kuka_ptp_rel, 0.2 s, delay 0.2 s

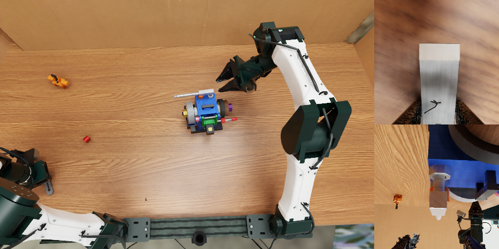R joints 5 133 125 -83 -50 87, 435 -86 185, -7 75 -66, -99 -12 -4, 30. L joints 59 112 66 -46 -1 33, 167 533 13, -2 -1 -100, 43 -90 0, 22. Camera 62 39 785, 37 -2 -93, -3 -100 1

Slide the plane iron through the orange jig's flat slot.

R: PTP_REL {A1 -0.01, A2 -4.09, A3 -2.98, A4 -0.17, A5 -1.41, A6 -6.60}
R: GRIP(39.7)
L: PTP_REL {A1 -4.08, A2 -2.52, A3 -1.02, A4 2.07, A5 -0.20, A6 0.81}
L: GRIP(0.0)
